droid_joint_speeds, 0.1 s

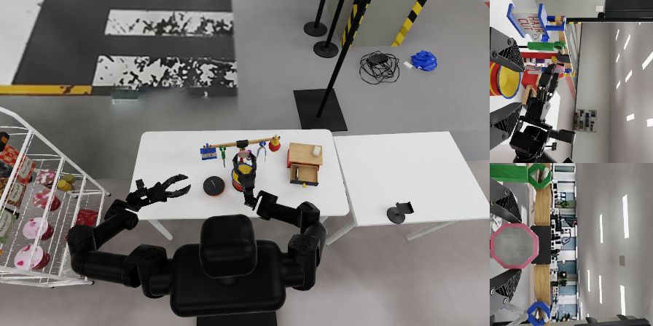R joints -40 -29 87 -77 -35 -37 -59, 598 -77 250, 96 8 25, 9 -100 -3, 58. L joints -48 74 -93 -92 75 -41 -46, 436 200 274, 35 -94 0, -94 -35 0, 38. Camera -103 -36 1395, 49 -3 -87, -5 -100 1

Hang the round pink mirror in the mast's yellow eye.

[-0.01, 0.05, -0.02, 0.09, -0.02, -0.03, 0.05, 0.80, 0.00, 0.00, 0.00, 0.00, 0.00, 0.00, 0.00, 0.52]
